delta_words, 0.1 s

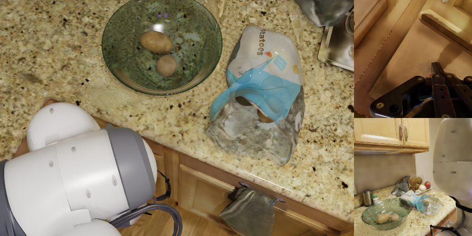R -105 1137 393, 41 58 71, -88 46 13, 0. Camera 1010, 0 92 39, 100 0 0

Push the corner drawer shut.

R left 3 up 9 near 23 tipnear 1 tipright 2 open 40
